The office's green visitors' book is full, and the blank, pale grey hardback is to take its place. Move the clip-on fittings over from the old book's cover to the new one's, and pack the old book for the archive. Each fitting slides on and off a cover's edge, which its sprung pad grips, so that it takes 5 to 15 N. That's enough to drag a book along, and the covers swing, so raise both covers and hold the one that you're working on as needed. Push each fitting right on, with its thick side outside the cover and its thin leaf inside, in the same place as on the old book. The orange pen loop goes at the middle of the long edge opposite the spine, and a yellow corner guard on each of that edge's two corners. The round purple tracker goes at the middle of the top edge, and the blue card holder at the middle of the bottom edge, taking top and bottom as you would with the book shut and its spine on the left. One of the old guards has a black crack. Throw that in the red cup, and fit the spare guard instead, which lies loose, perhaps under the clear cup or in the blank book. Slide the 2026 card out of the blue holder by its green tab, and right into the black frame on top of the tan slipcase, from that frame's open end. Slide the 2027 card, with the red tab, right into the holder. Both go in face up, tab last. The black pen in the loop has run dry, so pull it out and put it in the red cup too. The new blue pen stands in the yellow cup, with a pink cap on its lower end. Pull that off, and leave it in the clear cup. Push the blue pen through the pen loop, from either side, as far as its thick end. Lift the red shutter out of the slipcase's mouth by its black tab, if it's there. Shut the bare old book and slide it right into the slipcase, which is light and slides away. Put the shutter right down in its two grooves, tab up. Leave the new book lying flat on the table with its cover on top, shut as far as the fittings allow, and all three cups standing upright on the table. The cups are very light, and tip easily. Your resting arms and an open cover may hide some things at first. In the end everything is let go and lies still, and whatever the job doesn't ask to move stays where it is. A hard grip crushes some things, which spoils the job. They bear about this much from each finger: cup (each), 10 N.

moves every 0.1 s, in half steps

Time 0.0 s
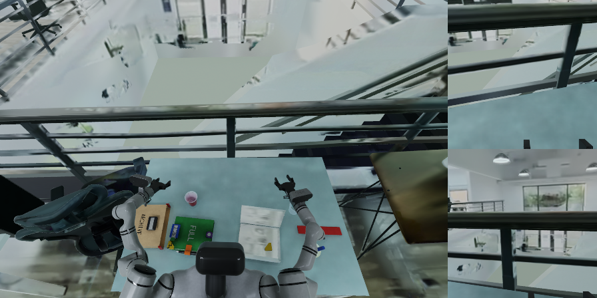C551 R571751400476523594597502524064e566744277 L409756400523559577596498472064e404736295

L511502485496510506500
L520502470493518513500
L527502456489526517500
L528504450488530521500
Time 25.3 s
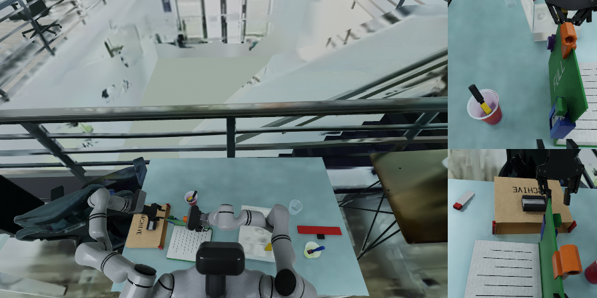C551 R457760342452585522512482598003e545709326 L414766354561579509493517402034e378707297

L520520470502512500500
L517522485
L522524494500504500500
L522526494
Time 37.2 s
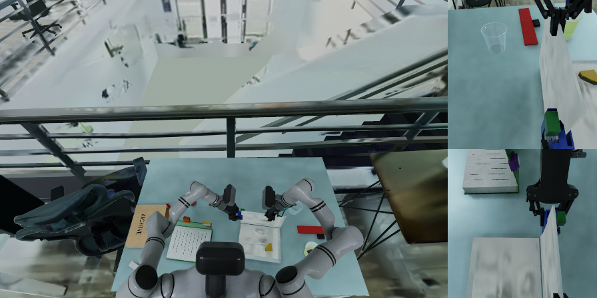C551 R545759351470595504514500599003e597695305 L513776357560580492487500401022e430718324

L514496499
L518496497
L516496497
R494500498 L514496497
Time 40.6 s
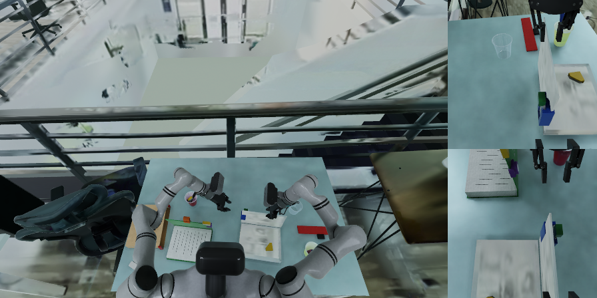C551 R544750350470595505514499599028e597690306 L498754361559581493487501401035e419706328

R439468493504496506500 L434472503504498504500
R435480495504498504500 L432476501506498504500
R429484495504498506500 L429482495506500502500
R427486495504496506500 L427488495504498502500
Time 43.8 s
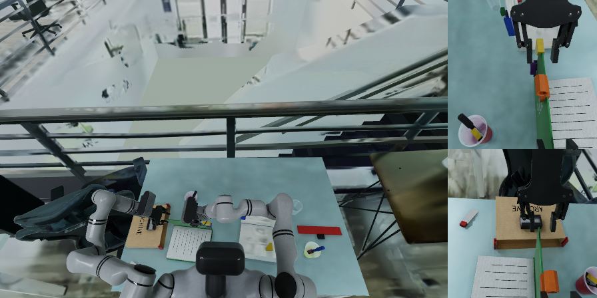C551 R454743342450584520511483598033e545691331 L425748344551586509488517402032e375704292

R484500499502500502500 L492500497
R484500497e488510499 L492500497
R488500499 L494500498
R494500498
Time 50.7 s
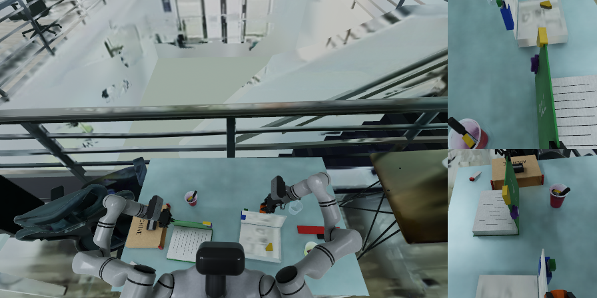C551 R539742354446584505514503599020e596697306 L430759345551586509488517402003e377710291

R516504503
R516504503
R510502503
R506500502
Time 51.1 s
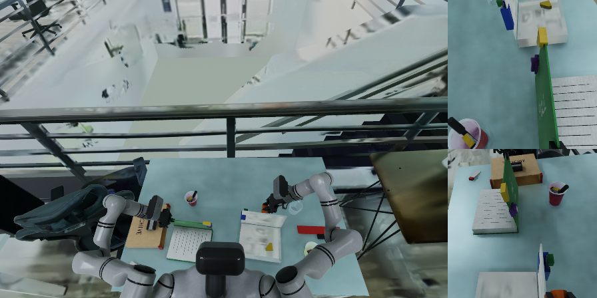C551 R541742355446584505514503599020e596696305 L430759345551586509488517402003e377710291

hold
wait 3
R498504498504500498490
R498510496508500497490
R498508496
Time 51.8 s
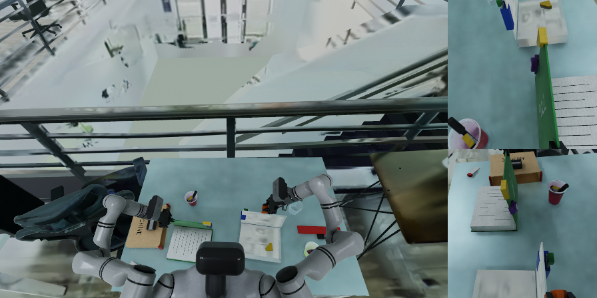C551 R541743354448585507514500599020e597697304 L430759345551586509488517402003e377710291

R500510498
R498512502
R500512502
R500512502
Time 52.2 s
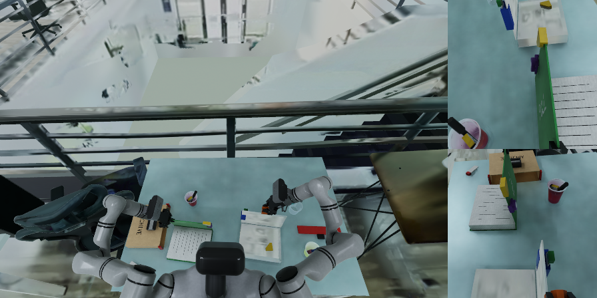C551 R541745354447585508514500599020e597699303 L430759345551586509488517402003e377710291

R500514502
R500514502
R500514502
R500516500
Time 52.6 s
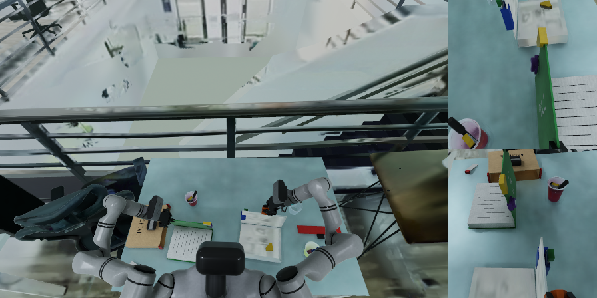C551 R541747354447585508514499599020e597700302 L430759345551586509488517402003e377710291

R500514500
R502514500
R502518500
R502516498
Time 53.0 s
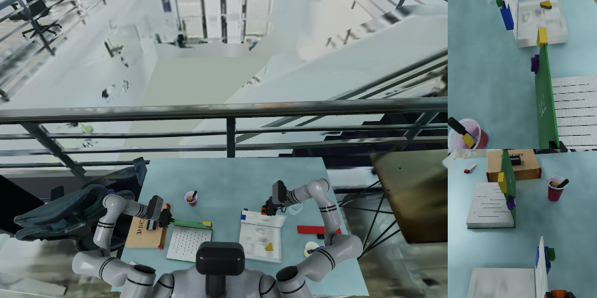C551 R541749355447584508514499599020e597701302 L430759345551586509488517402003e377710291

R502512498
R504510498
R504512500
R504514500
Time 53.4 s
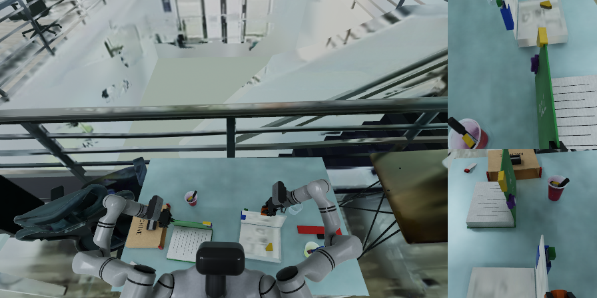C551 R541750354447584508514499599020e597702301 L430759345551586509488517402003e377710291

R504514498
R506514498
R500500500500500500490
hold
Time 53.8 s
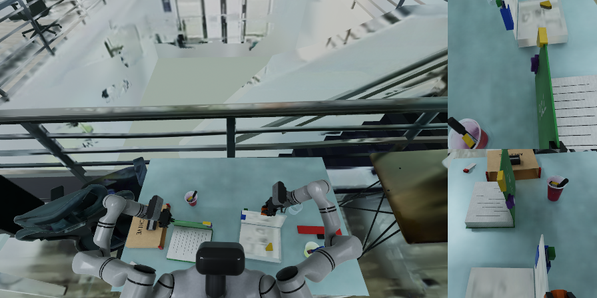C551 R541751355447584508514499599020e597702301 L430759345551586509488517402003e377710291

hold
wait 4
R500502502500500500514
R500502502500500500514
R500500500500500500512
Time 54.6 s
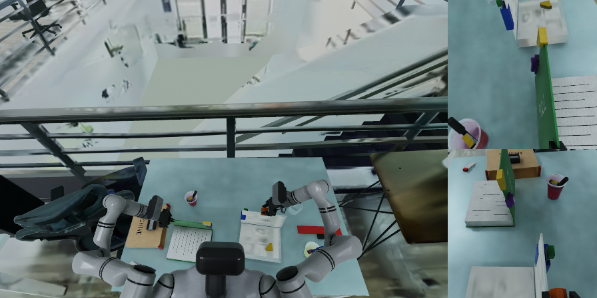C551 R542751355447584508514499599030e597702301 L430759345551586509488517402003e377710291

hold
hold
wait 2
R510478497
R518456493
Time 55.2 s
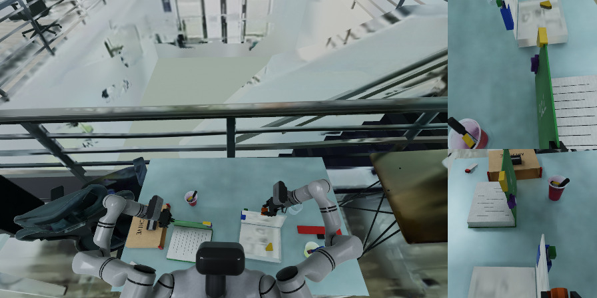C551 R542748354447584508514500599032e597701301 L430759345551586509488517402003e377710291

R487462491504500496500
R453484485506500494500
R435496485506498496500
R433502485506498496500
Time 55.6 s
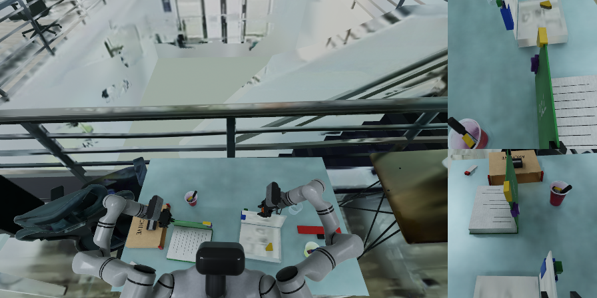C551 R534745351450586510515497599032e597700303 L430759345551586509488517402003e377710291

R431502487506498494500
R431502485506498494500
R433500487506498494500
R433500485506498496500
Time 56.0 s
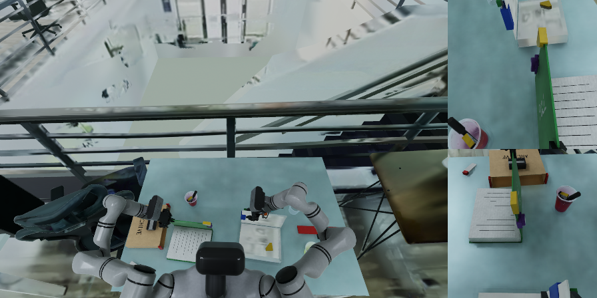C551 R522745348453588512515494599032e593700308 L430759345551586509488517402003e377710291

R431498487506498496500
R429500485506496494500
R429500487506496494500
R429498485506498496500
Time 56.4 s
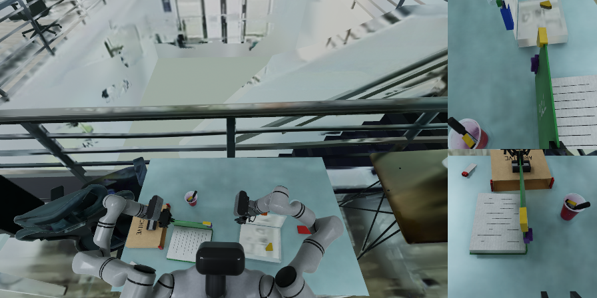C551 R507746345458589515515490598032e584698317 L430759345551586509488517402003e377710291

R429498485506498496500
R429498485506496496500
R429498485506496496500
R429500485506496494500
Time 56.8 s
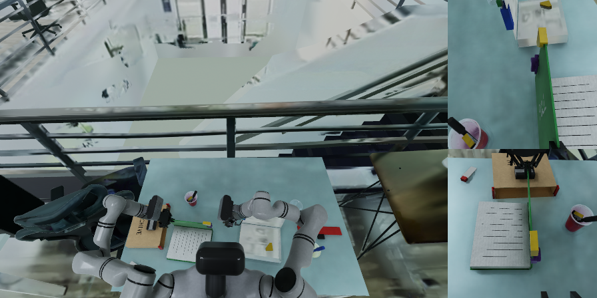C551 R493746342461590518514487598032e572696325 L430759345551586509488517402003e377710291

R429500483506498494500
R429500483506498496500
R433512487504496496500
R439522493504498496500
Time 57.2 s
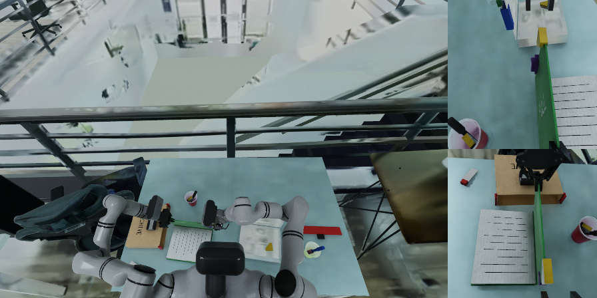C551 R480748339464591520513484598032e558693330 L430759345551586509488517402003e377710291

R460516495
R474520500
R482528505
R484528503
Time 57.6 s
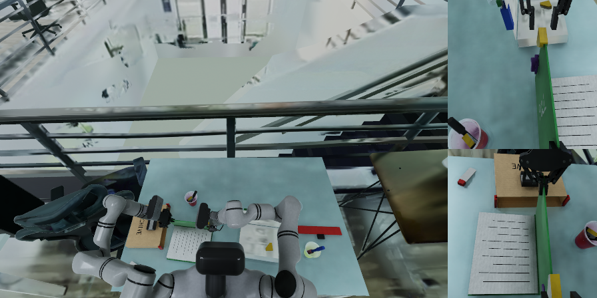C551 R474752339465591521512482598032e552695330 L430759345551586509488517402003e377710291

R488518503
R492516505e492520497
R494516504
R494516502
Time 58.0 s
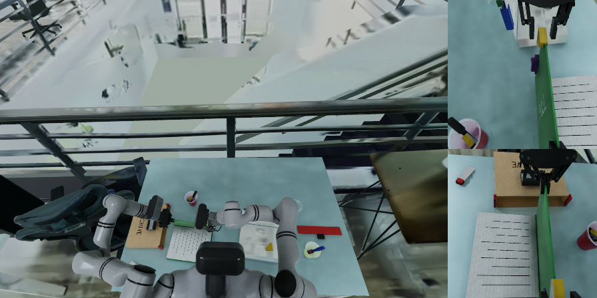C551 R473756340465591521512483598032e551699330 L430759345551586509488517402003e377710291

R494514502
R494514502
R494514502
R496510502
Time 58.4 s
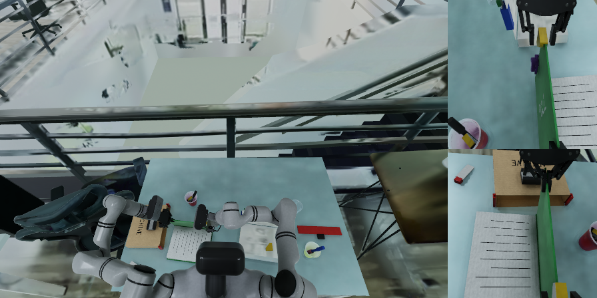C551 R472758341465591521512483598032e550700329 L430759345551586509488517402003e377710291

R498506500500500500467
R500502502500500500467
R500500500500500500479
R500500500500500500487
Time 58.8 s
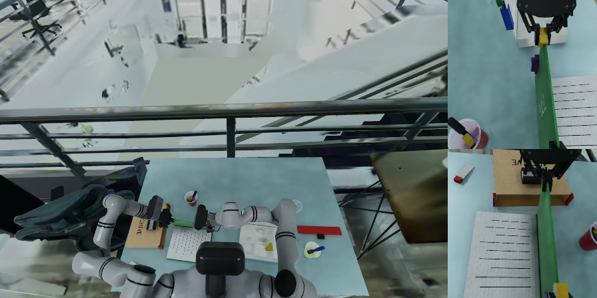C551 R472759341465591521512483598013e550700329 L430759345551586509488517402003e377710291

R498500500500500500487
R498500500500500500487
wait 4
R506488498
R510478495
R518462493
R521454492
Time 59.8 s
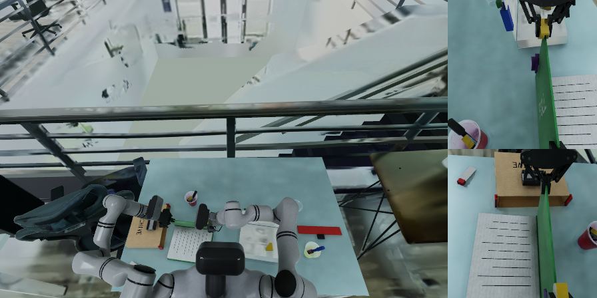C551 R474754339465591520512483598013e552698330 L430759345551585509488517402003e377710291

R538460497
R552468500498500500490
R567478507
R569486511496502500490
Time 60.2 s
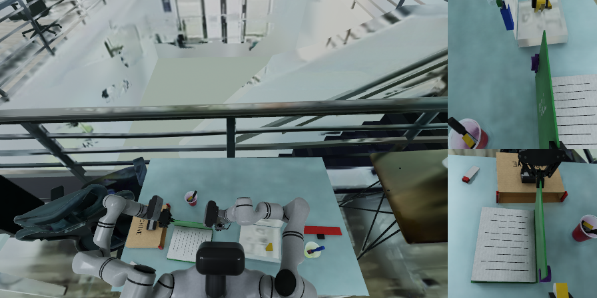C551 R484747339464591519511484598013e561695329 L430759345551586509488517402003e377710291

R571490509
R571488509496504498490
R571488509
R569488511496502500490
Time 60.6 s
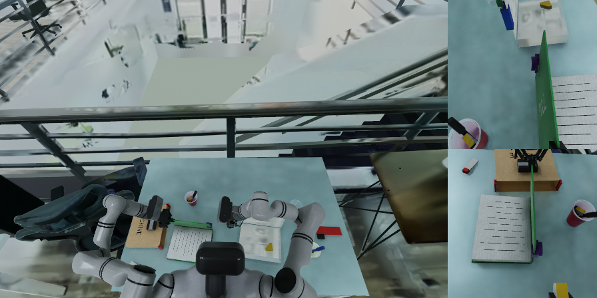C551 R496745341465592517512486598013e571695325 L430759345551586509488517402003e377710291

R571490509
R571490509496504500490
R571490507496502500490
R571490509494502500490
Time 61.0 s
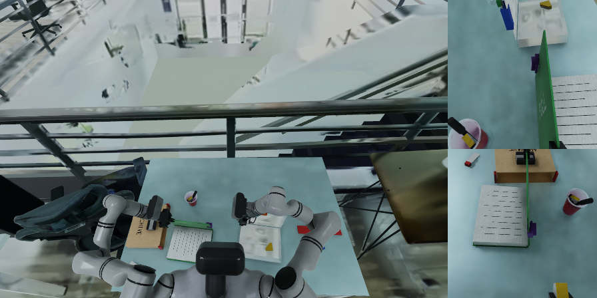C551 R509743342464592515512488599013e583695319 L430759345551586509488517402003e377710291

R571492509494504500490
R571494507
R571496507496502498490
R571496507e530504470
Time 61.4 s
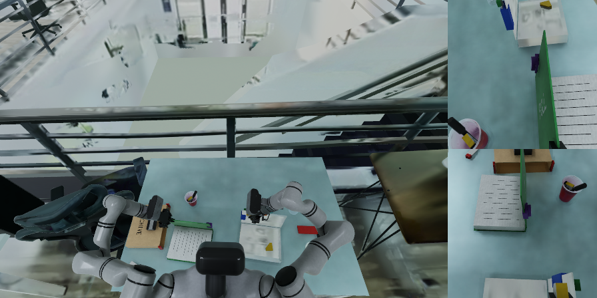C551 R525741344464592513512491599013e592694311 L430759345551586509488517402003e377710291

R569496507496504500490
R569502505494504500490
R571504507494502500490
R569504507
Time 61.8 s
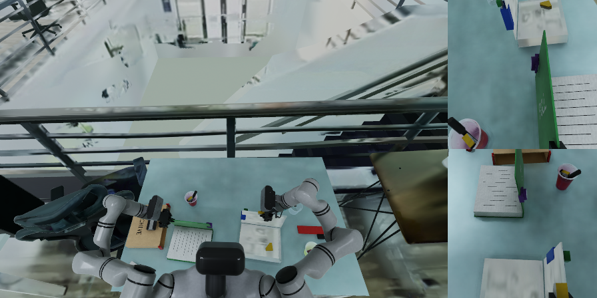C551 R539741346464593510512494599013e596695305 L430759345551586509488517402003e377710291

R569508505496504500490
R569512505494504500490
R569516505
R565518507496502500490e518488473
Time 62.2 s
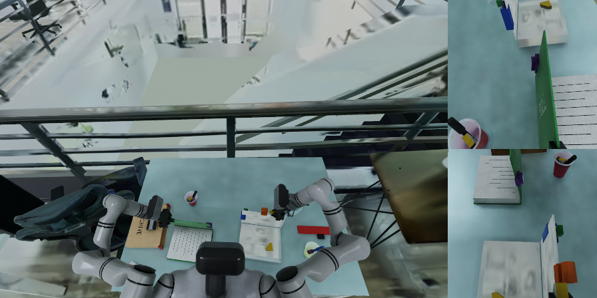C551 R552744347463593508513497599013e600695300 L430759345551586509488517402003e377710291

R540512503e513486481
R534508503
R534510503
R538512503496502500490
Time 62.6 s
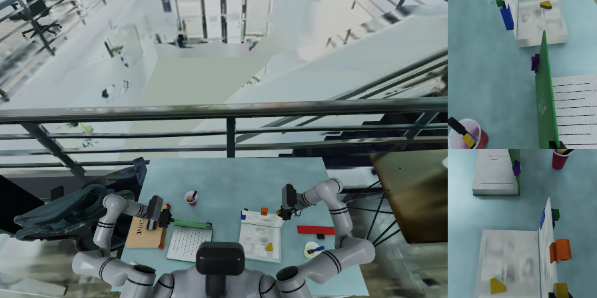C551 R560746348463593507513498599013e602694297 L430759345551586509488517402003e377710291

R526508502
R522506500
R518506501
R520506500
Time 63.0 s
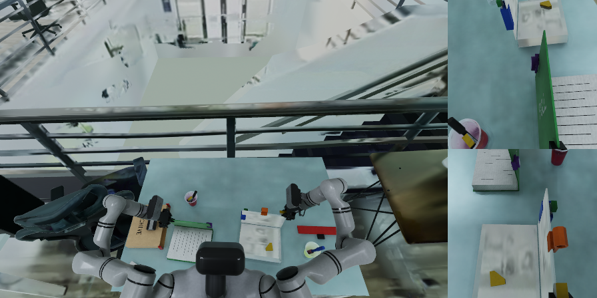C551 R564748348463593506513499599013e602693297 L430759345551586509488517402003e377710291

R516504501e506488494
R516506501e504488494
R516504503
R516504501498502500490
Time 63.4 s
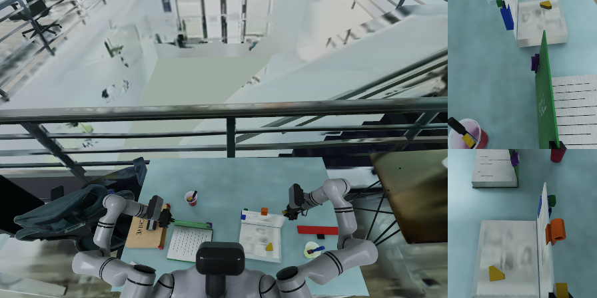C551 R566749349463593506513499599013e603692296 L430759345551586509488517402003e377710291

R510502501
R504502500
hold
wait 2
R498506500
